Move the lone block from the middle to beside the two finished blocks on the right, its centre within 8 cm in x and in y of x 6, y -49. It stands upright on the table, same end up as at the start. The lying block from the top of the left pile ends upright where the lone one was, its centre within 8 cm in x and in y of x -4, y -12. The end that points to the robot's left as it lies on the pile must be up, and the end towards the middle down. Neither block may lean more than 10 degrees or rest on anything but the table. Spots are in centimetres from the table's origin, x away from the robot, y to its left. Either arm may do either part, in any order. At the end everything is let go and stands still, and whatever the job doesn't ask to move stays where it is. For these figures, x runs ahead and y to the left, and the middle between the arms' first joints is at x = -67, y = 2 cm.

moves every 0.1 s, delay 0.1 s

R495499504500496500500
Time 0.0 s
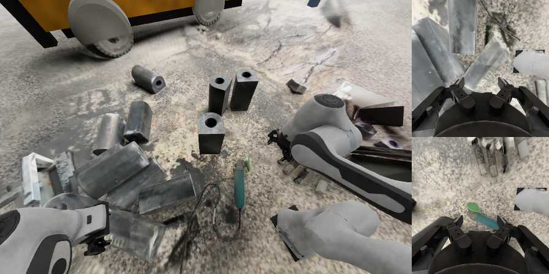C560 R584652317498600498539499408085e632567209 L409655240500600496538497408085e454567133

R491498508500492500500
R484497513500487500500
R482496516500484500500
R480495519500483500500
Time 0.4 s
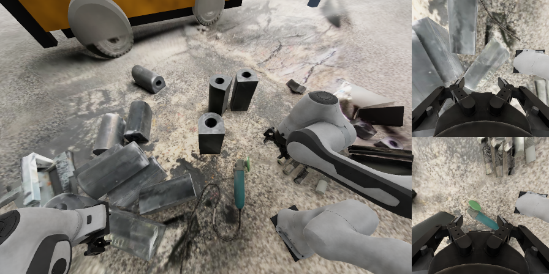C560 R579651321498600498555500416085e630565215 L409655240500600496538497408085e454567133

R480494520500482500500
R479495520500481500500
R478495519500481500500
R479495519500481500500
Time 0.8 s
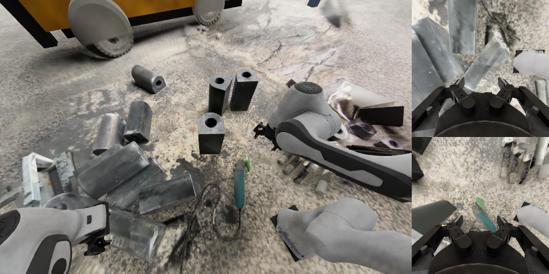C560 R570649328498600498576500435085e627562226 L409655240500600496538497408085e454567133

R479495520500481500500
R479495520500481500500
R478495520500481500500
R478494520500481499500
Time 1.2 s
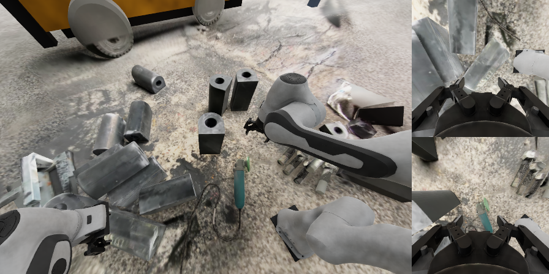C560 R562648335498600498590501456085e623560235 L409655240500600496538497408085e454567133

R479494520500481499500
R479495520500481500500
R479495519500481500500
R479496519500481500500
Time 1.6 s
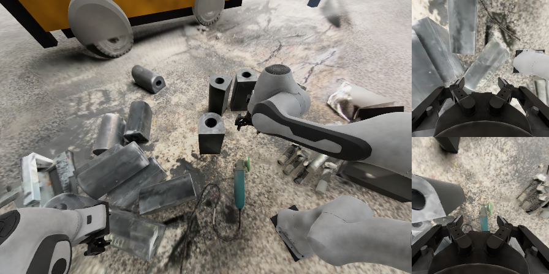C560 R553646343499600499599500483085e617560244 L409655240500600496538497408085e454567133

R477496519500481500500
R478497519500481500500
R478497519499481500500
R478497519499481500500
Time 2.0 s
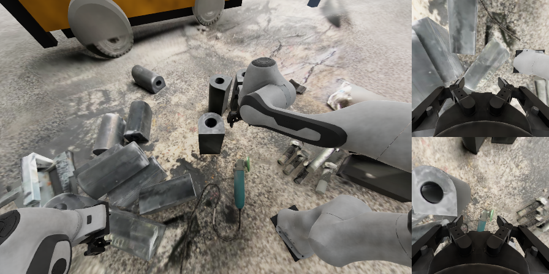C560 R544644351500600499599500512085e611561253 L409655240500600496538497408085e454567133

R478497519500481500500
R478498519500481500500
R478498518500481500500
R477498519499481500495
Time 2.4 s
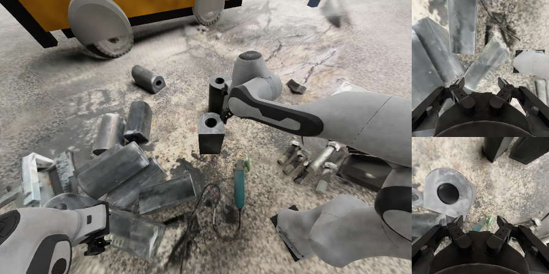C560 R536643358500600499592500539085e603563261 L409655240500600496538497408085e454567133

R477499519500481500495
R478499519500481500495
R478498519500481500500
R487499512499489500500
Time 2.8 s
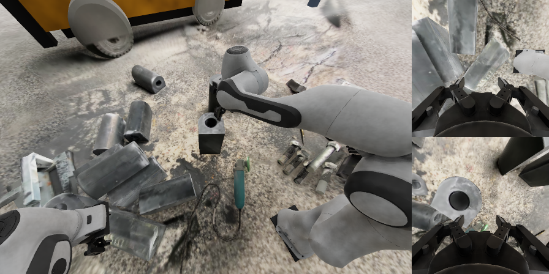C560 R526643366500600500577500564079e597567268 L409655240500600496538497408085e454567133

R488499511499491500500
R489499510500488500500
R485498512500488500500
R492500507500494500500
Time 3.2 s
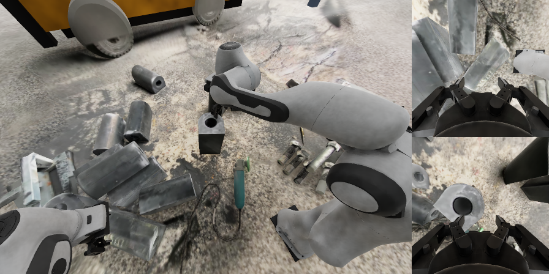C560 R520643371500600500564500577078e592570274 L409655240500600496538497408085e454567133

R495500506500495500500
R495499505500494500500
R492499506500494500500
R493501507500495499500
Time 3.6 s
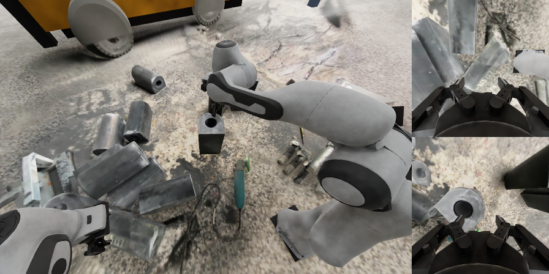C560 R518643373500600500558500581078e590572276 L409655240500600496538497408085e454567133

R495500506500495499500
R495499505500495500500
R494499505500495500500
R496500504500497500500
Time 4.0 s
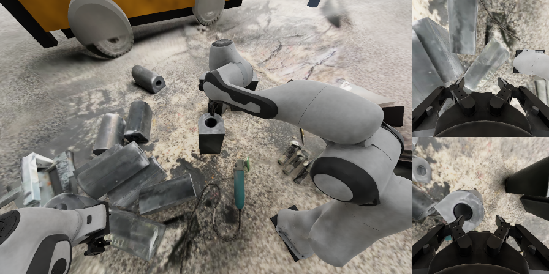C560 R516642375500600500552500585078e588574279 L409655240500600496538497408085e454567133

R498501502
hold
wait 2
R500509498500501500500
R501518495500503500500
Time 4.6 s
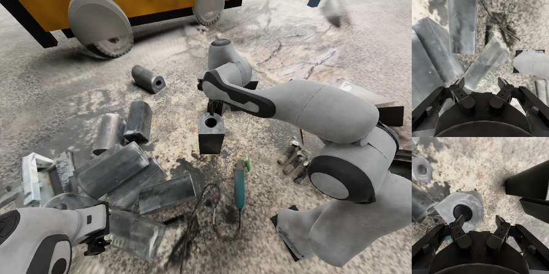C560 R515643375500600500551500586078e588575279 L409655240500600496538497408085e454567133

R500529495
R500529496500502500500
R500524497
R500512499
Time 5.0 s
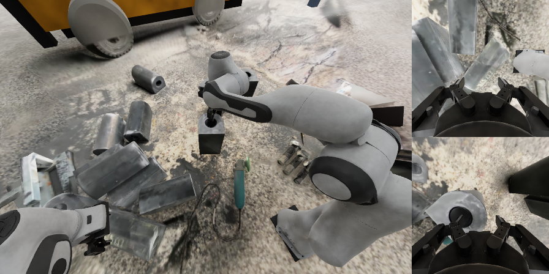C560 R515654373500600499554501584078e588575279 L409655240500600496538497408085e454567133

R499510500
R500511500
R500514500
R499512501
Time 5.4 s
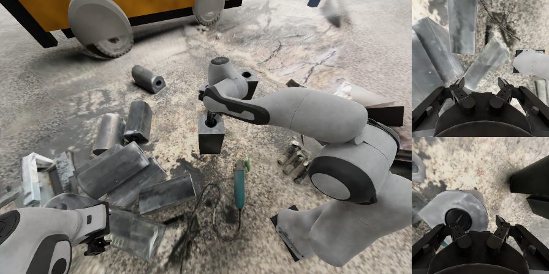C560 R515659373500600499554501584078e588575279 L409655240500600496538497408085e454567133

R499508501
R500507500
R500508500
R500508500
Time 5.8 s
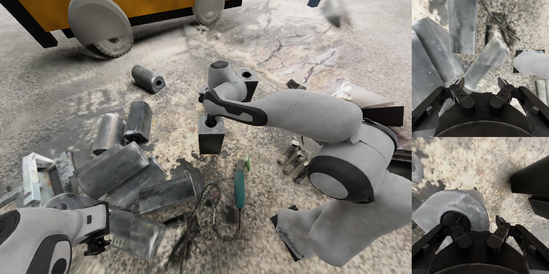C560 R515661373500600499554501584078e587575280 L409655240500600496538497408085e454567133

R499507501
R500504501500500500460
R500501501500500500460
R500500500500500500460
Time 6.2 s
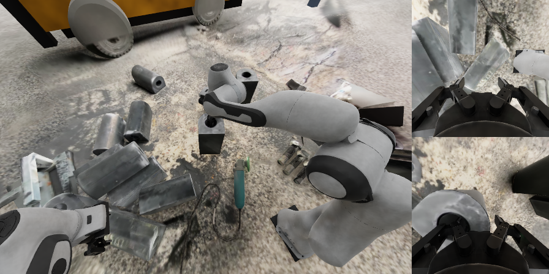C560 R515663373500600499554501584064e587576280 L409655240500600496538497408085e454567133

R500500500500500500460
R500500500500500500460
R502501503501501500460
R502501503501501500460
